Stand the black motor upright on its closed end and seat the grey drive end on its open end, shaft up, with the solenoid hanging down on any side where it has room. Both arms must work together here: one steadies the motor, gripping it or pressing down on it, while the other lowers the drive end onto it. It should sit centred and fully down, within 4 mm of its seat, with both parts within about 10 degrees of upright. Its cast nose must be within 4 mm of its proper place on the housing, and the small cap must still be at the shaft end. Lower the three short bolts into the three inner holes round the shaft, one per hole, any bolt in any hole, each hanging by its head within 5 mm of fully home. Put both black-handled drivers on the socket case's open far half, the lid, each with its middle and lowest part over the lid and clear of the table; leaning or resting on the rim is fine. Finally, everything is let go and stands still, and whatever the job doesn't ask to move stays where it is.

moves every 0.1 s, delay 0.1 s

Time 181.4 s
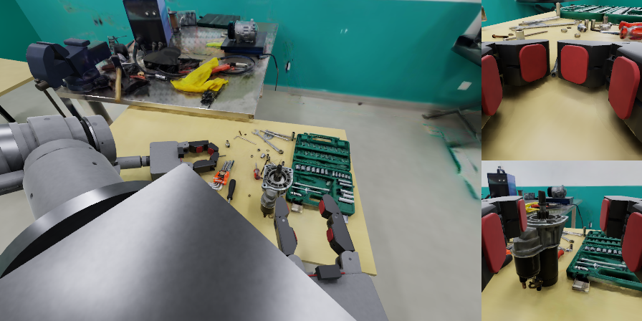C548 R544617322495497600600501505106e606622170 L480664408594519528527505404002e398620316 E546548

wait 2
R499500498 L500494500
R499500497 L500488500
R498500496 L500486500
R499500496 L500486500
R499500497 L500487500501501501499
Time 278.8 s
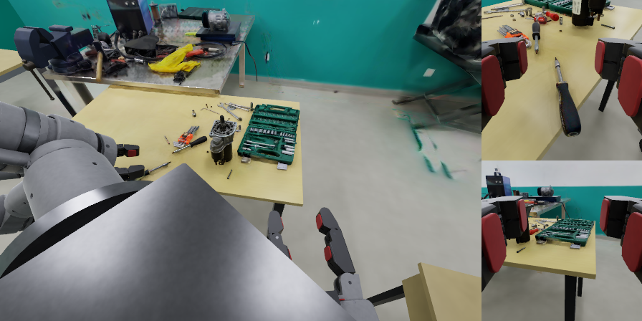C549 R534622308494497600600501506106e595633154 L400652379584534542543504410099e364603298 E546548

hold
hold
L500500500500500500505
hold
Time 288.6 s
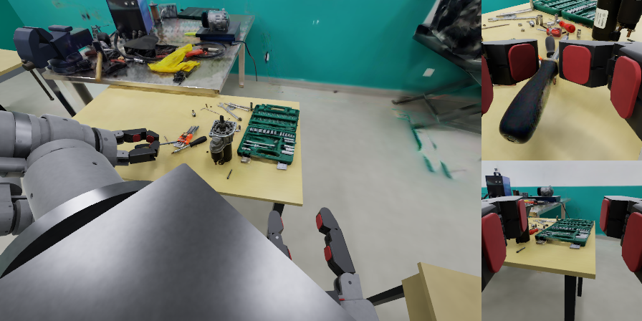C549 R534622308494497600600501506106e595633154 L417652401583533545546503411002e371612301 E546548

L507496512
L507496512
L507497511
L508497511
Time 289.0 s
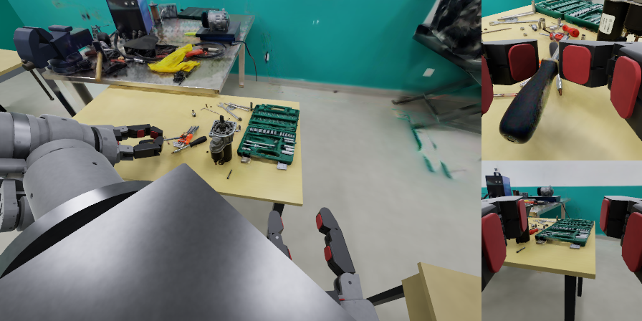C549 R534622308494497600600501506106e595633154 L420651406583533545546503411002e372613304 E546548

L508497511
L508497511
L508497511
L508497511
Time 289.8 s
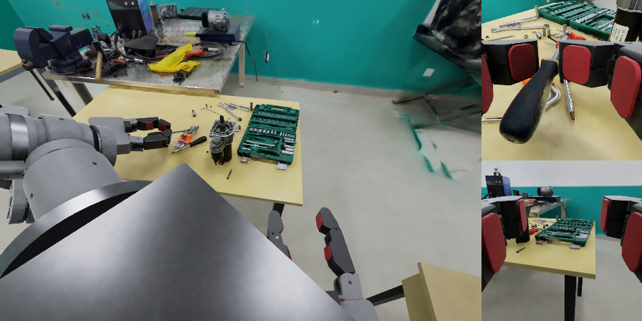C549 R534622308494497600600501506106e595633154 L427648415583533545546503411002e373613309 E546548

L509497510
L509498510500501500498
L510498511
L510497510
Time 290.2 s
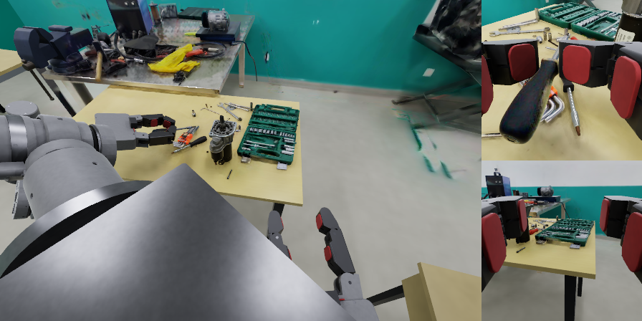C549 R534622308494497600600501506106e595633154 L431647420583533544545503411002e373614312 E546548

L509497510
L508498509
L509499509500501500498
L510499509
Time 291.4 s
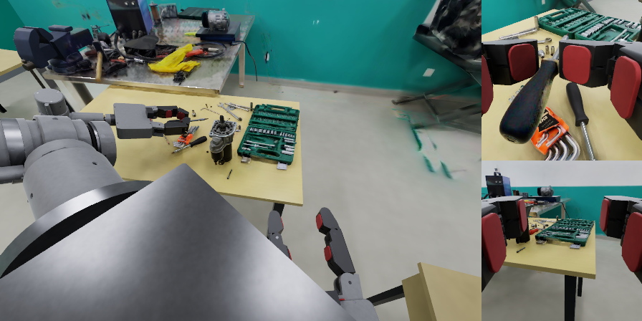C549 R534622308494497600600501506106e595633154 L444646432585533541543503410002e375613322 E546548

L511499508
L511498508
L511498509500501500498
L511499508
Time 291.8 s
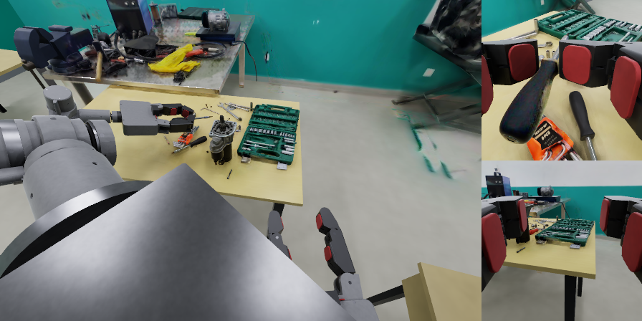C549 R534622308494497600600501506106e595633154 L448645435585533540542504409002e376613326 E546548

L511499508
L511499509500501500498
L511499508
L511499508
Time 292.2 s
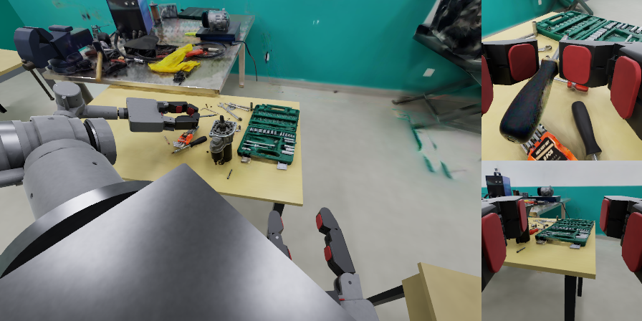C549 R534622308494497600600501506106e595633154 L453645439586534539540503409002e377612330 E546548

L511499509500501500498
L511499509
L511498508500501500498
L511498508
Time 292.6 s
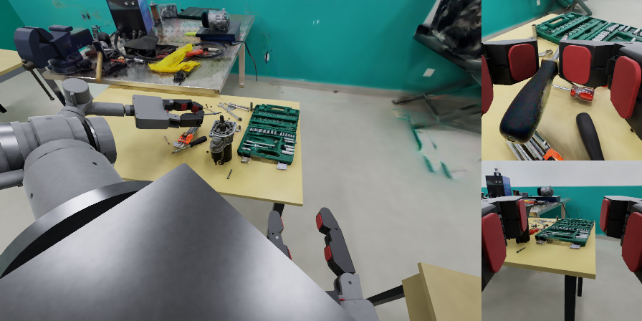C549 R534622308494497600600501506106e595633154 L458645442586534538539504408002e379612334 E546548

L511498509500501500498
L511499508
L511499508
L512499508500501500498
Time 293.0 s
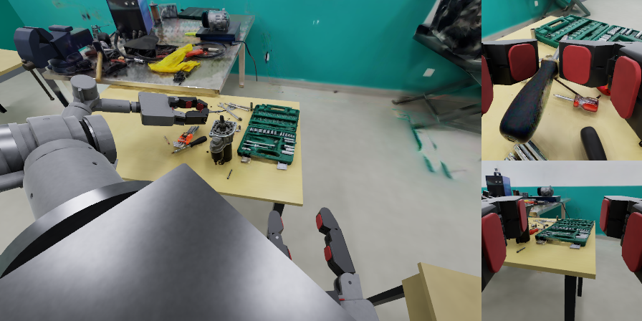C549 R534622308494497600600501506106e595633154 L463644446587534537538504407002e380610338 E546548

L512499508
L511499508500501500498
L511499508
L512498508500501500498
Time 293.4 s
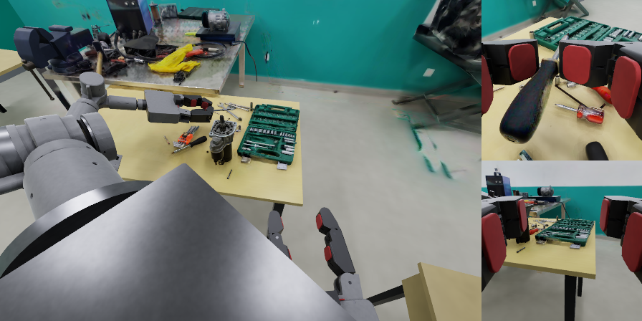C549 R534622308494497600600501506106e595633154 L467644449587534535537503407002e382609342 E546548

L512499508
L511498508500501500498
L511499507
L512499506
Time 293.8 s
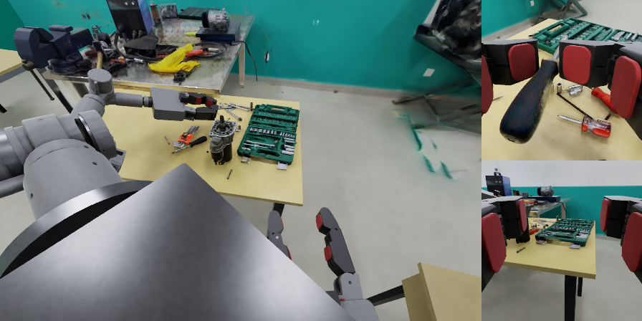C549 R534622308494497600600501506106e595633154 L472644452588534534535503406002e384608346 E546548

L512499506500501499498
L513500506
L513500506
L513499507500501500498
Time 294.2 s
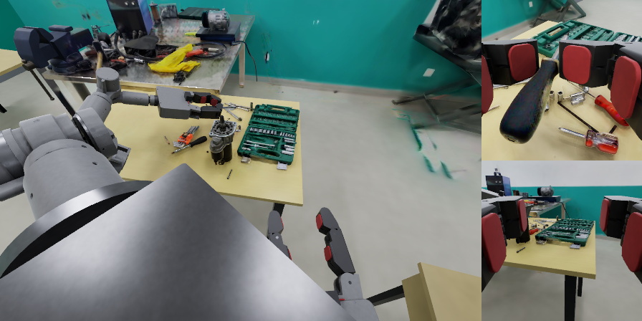C549 R534622308494497600600501506106e595633154 L478644455588533533534503406002e386607350 E546548

L512500507
L510499505
L510499504
L512500504
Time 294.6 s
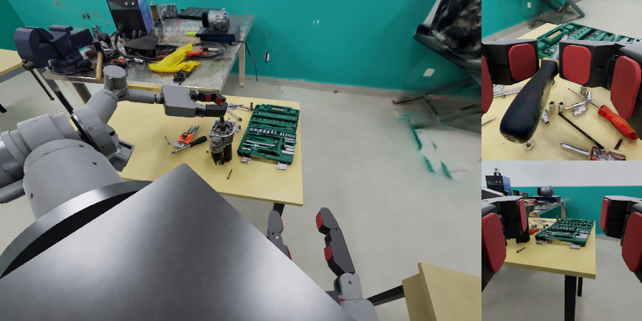C549 R534622308494497600600501506106e595633154 L482644458589533532533503406002e388606353 E546548

L513500505
L513500505
L513500505
L513500505
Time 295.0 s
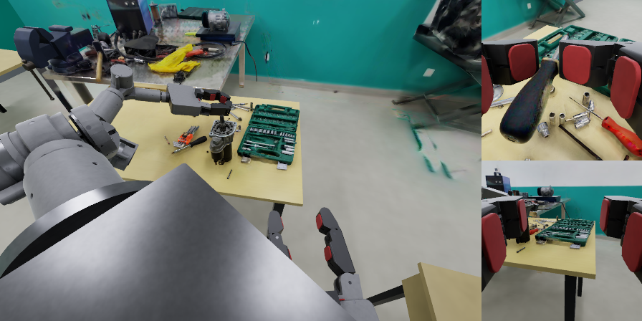C549 R534622308494497600600501506106e595633154 L488644460589533533533504406002e391606355 E546548

L510500504
L511500503
L513501503
L513501503
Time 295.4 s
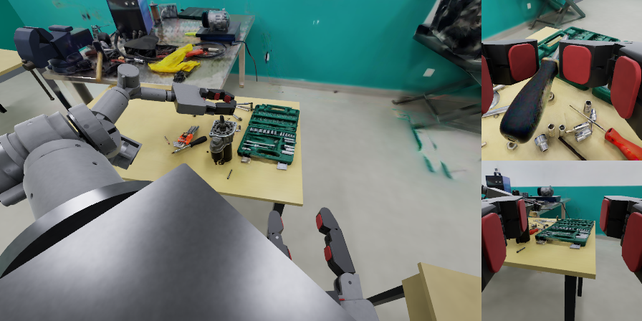C549 R534622308494497600600501506106e595633154 L493644461588533533533504406002e393606357 E546548

L513501503
L514500503
L514501503
L511501502
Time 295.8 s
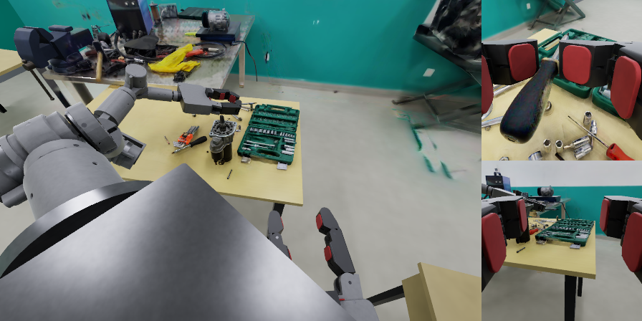C549 R534622308494497600600501506106e595633154 L499645463589533532533504406002e395606358 E546548

L511501502
L512501503
L513500503
L514501502
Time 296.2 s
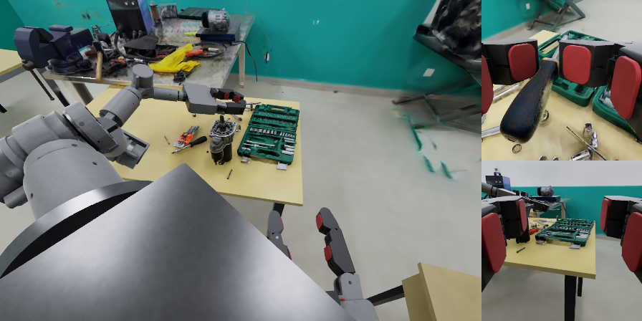C549 R534622308494497600600501506106e595633154 L504645464588533532533504406002e398606359 E546548

L514501502
L514501502
L511501502
L511500503
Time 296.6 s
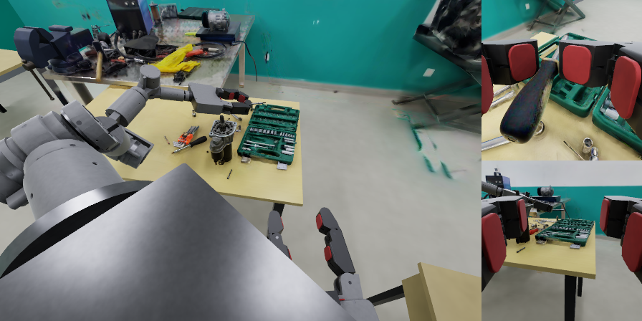C549 R534622308494497600600501506106e595633154 L509646465589533532533504406002e400607361 E546548

L513501503
L513501503
L514501502
L514500502
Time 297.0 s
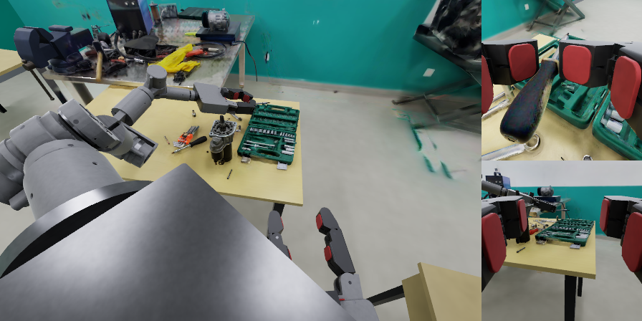C549 R534622308494497600600501506106e595633154 L515646466589533532533504406002e403607362 E546548

L514501502
L511501502
L511501502
L513501502
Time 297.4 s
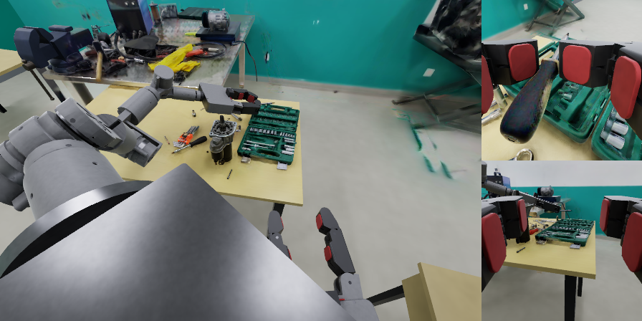C549 R534622308494497600600501506106e595633154 L520647466589533532533504406002e407607364 E546548

L514500502
L514500503
L514501503
L514501502
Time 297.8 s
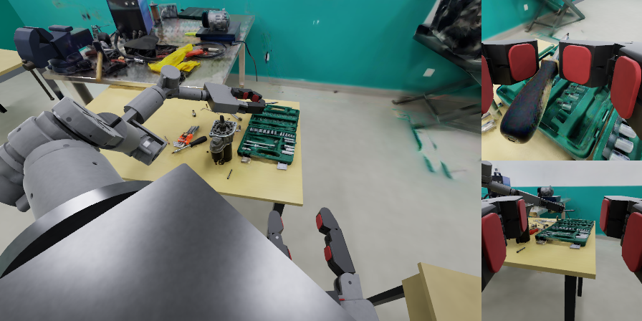C549 R534622308494497600600501506106e595633154 L526647468589533532533503406002e410606365 E546548

L512500502
L511501502
L513502502
L514502503
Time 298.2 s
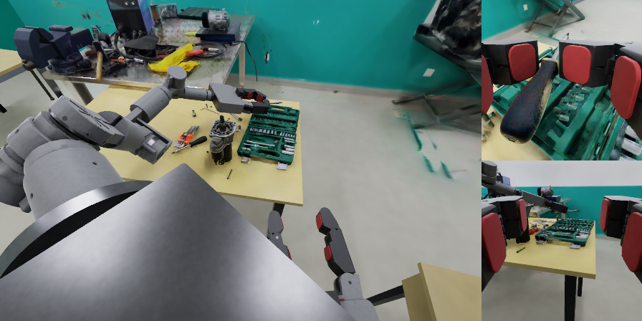C549 R534622308494497600600501506106e595633154 L531648469589533533533503406002e414606367 E546548

L513504502
L511503502
L510501502
L509503502
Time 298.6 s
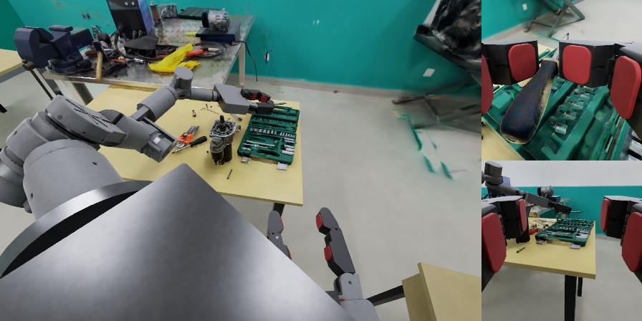C549 R534622308494497600600501506106e595633154 L536649470589533532533503406002e418605368 E546548

L507504502
L506504501
L506503501
L506504501
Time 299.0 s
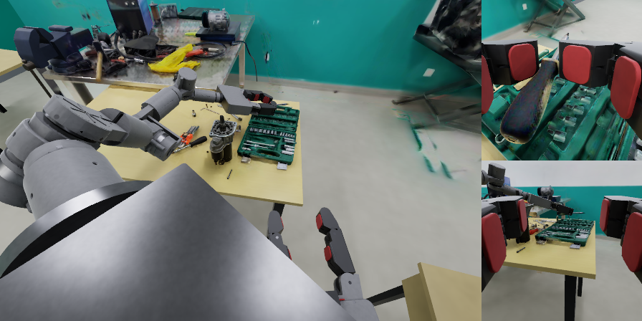C549 R534622308494497600600501506106e595633154 L539651470589533533534503406002e421605369 E546548

L505503501
L504502501
L504502501
L503502501
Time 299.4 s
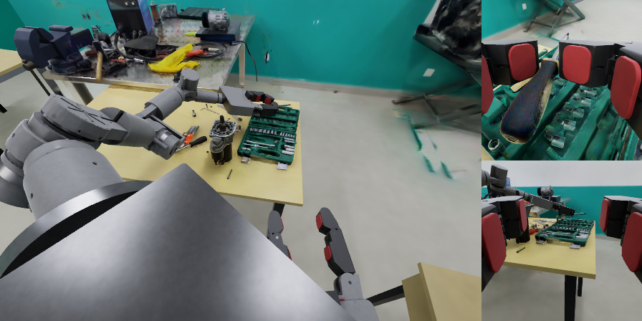C549 R534622308494497600600501506106e595633154 L541653471589533533533503406002e424604369 E546548

L503502500
L503503500
L503503501
L503502501
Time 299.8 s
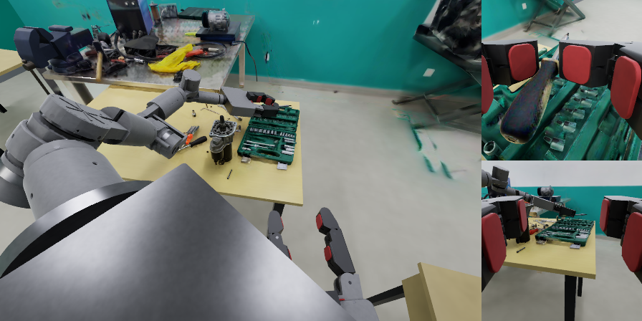C549 R534622308494497600600501506106e595633154 L542654471588533533534503406002e425604370 E546548

L503502500
L502502500
L503502501
L503502501e506494504
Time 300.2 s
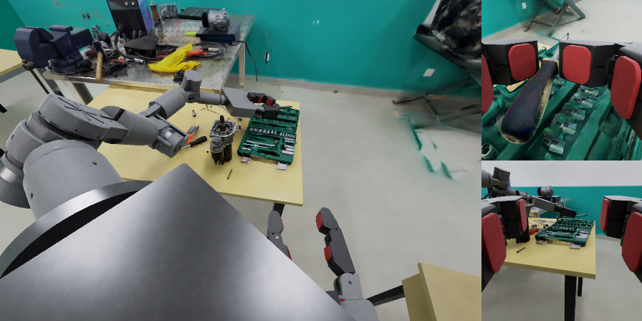C549 R534622308494497600600501506106e595633154 L544655471588534533534503406002e427603370 E546548

L503502500
L503502501
L502501501e506495503
hold
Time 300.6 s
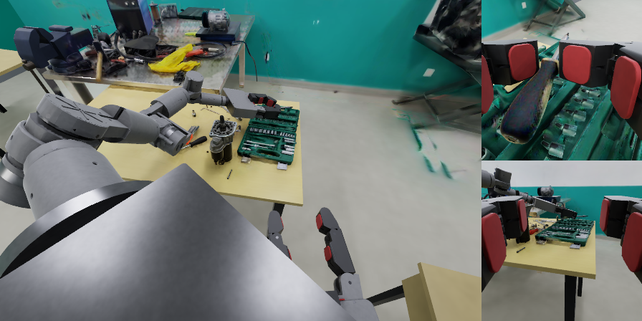C549 R534622308494497600600501506106e595633154 L545656472588534533534503406002e429602371 E546548

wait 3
L500501500
L501503501
L501503501e507491505
L501504501
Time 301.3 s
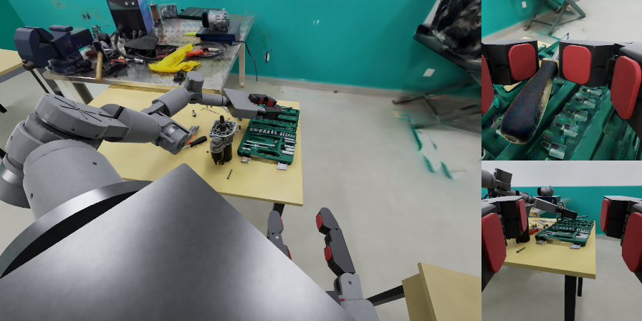C549 R534622308494497600600502506106e595633154 L545658472588534533534504406002e430601371 E546548

L501502501
L501502501
L501502501
L501503501
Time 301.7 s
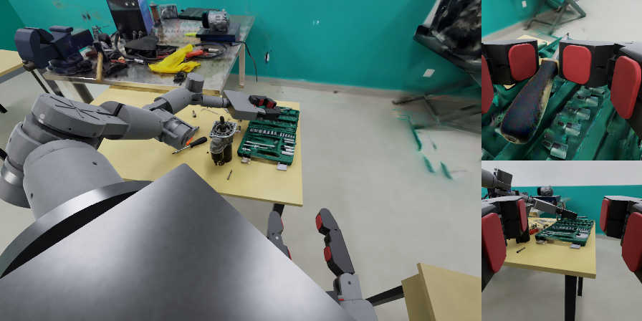C549 R534623308494497600600502506106e595633154 L545660473588534533534504406002e432599373 E546548

L502503501
L502502501
L502502501
L501502501
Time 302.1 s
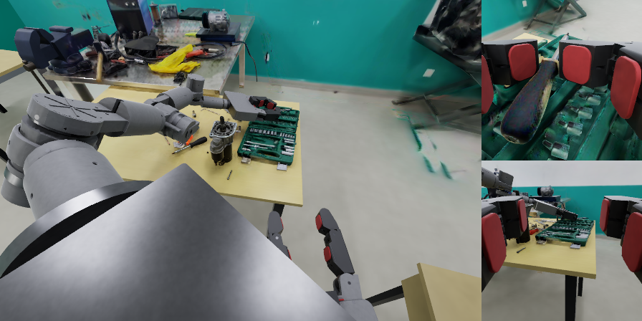C549 R534623308494497600600502506106e595633154 L546661473588534533534504406002e435595375 E546548

L501502501
L501503501
R499503500 L502505500
L500505500
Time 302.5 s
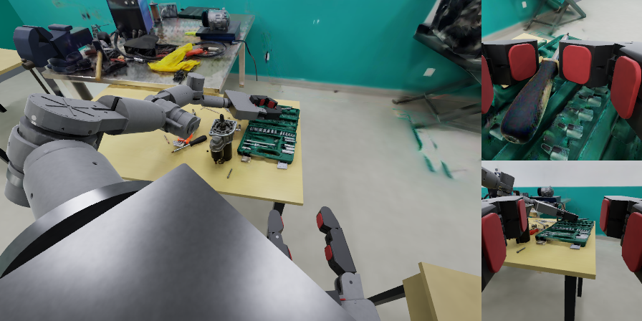C548 R534620312495497600600501505106e593632158 L549658478589534531532503405002e437591382 E546548

R501497500 L500505500
R500497500 L500504501
L501504501
L501506500
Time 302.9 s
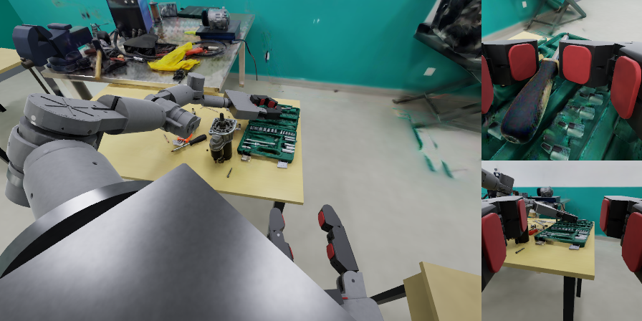C548 R535617312496496600600501505106e593632158 L549658478589533532532504405002e438591382 E546548

L500504500
R500497500 L500505499
R500497500 L500505500
L500505500
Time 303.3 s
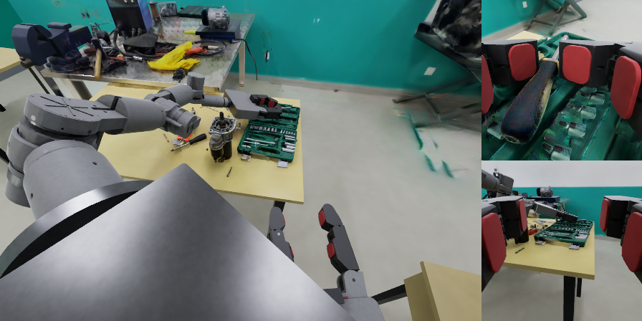C548 R533613311495497600600501505106e592629157 L546654477589533533533504406002e435587380 E546548

L500500500
hold
hold
R501498500
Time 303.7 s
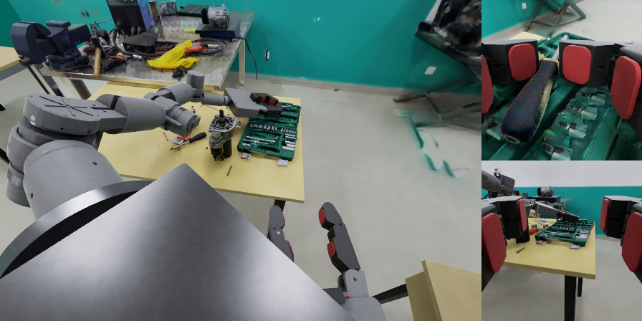C548 R536609306494497600600501506106e595626153 L550649473589533532533504406002e438584376 E546548

R500498500
Re501495499
Re502495499
hold
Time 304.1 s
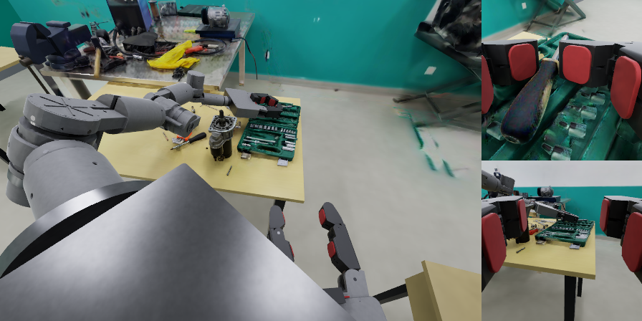C548 R536608306495497600600501506106e595626153 L550649472589533532533504406002e438584376 E546548

hold
hold
L497496499500500500540
L494491498500500500540
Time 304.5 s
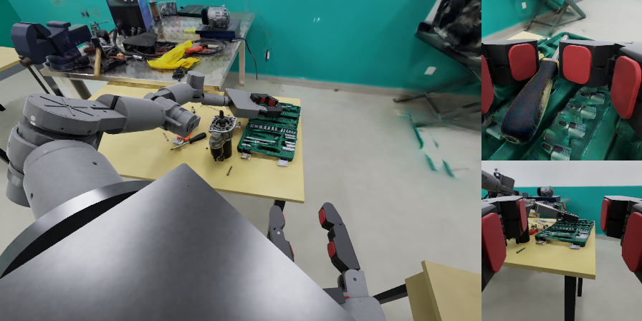C548 R532612311495497600600502505106e591628157 L547652477589533532532504405008e434587380 E546548

Re505479500 L494474498500499500540e492486498
R500497500 L492467505501499501514
R500498499 L495476497500499501508e469521488
R500505500 L494486493500500500513
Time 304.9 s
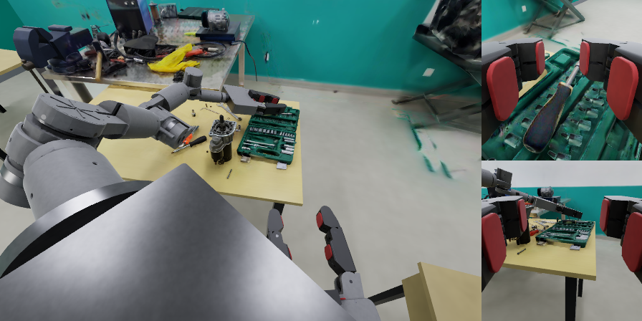C549 R534620308494497600600502506106e595633154 L545651474589532533534504406060e429598373 E546548

R501506500 L489497494500501501514
R500505500 L486500497
R500503500 L486498497501500500505
L486499497500500500506
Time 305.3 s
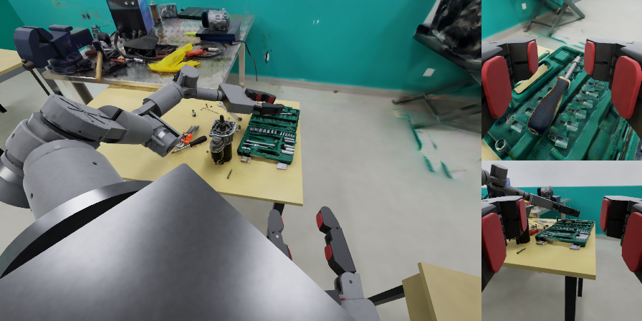C549 R534621308494497600600502506106e595633154 L540650472588534532533504406072e422602371 E546548

L487499497
L486498498
L489498498
L489499497500500500515
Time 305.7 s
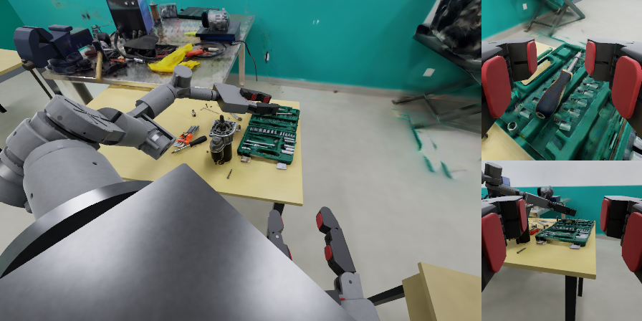C549 R534622308494497600600502506106e595633154 L534649471588534532533504406073e416603369 E546548

L487498497500500500508
L486498497
L486498497500500500506
L486498498500500500505
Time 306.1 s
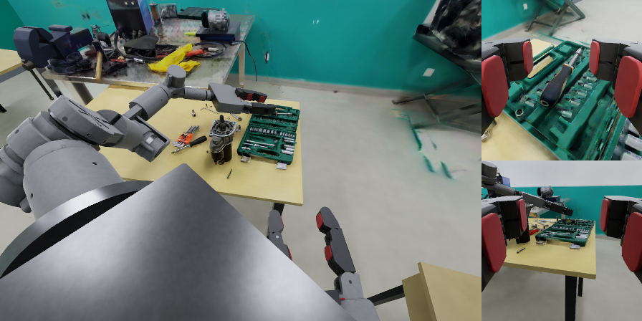C549 R534622308494497600600502506106e595633154 L529649469588534532533504406084e412604368 E546548

L487498498
L487498497
L489498497500500500505
L489498497500500500508
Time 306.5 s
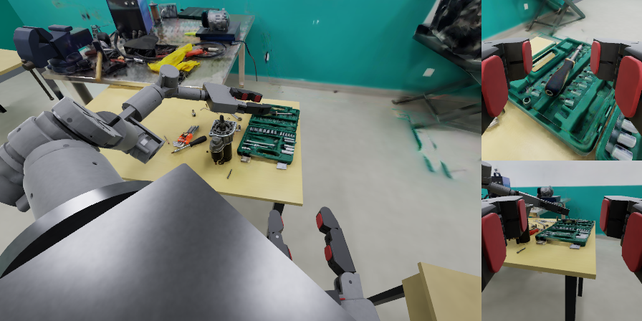C549 R534622308494497600600502506106e595633155 L523648469588534533533504406083e408604366 E546548

L487498497500500500514
L486498497
L486498497500500500505
L487498497
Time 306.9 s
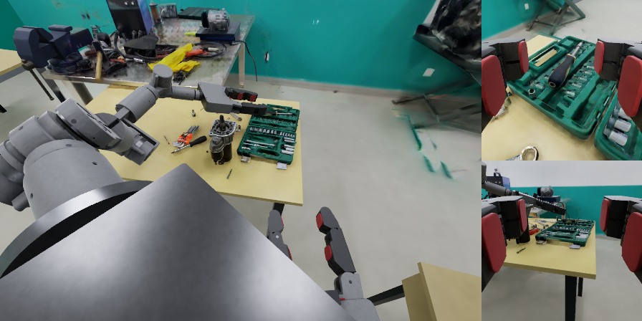C549 R534622308494497600600502506106e595633155 L518647467588534533533504406095e404605364 E546548

L487498497
L487498497
L489499498
L489499497500500500509
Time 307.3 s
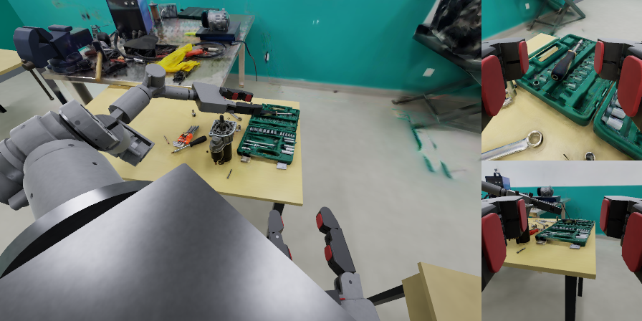C549 R534622308494497600600502506106e595633155 L512646466588534533534503406092e401605362 E546548

L488498496500500500513
L487498496
L486498497
L486498497
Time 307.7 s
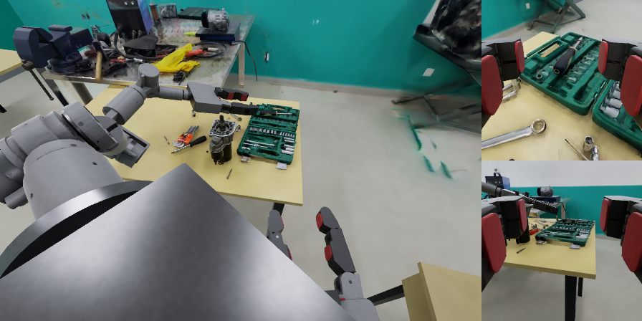C549 R534622308494497600600502506106e595633155 L507645465588534533534503406104e397605361 E546548

L487499496
L487499496500500500506
L490498497
L490499497
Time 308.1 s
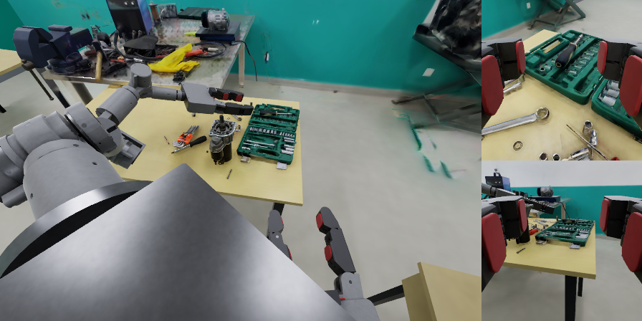C549 R534622308494497600600502506106e595633155 L501644464588534533534503406101e394605359 E546548

L488499496500499500508
L487500495
L486501495500499501500
L487500495
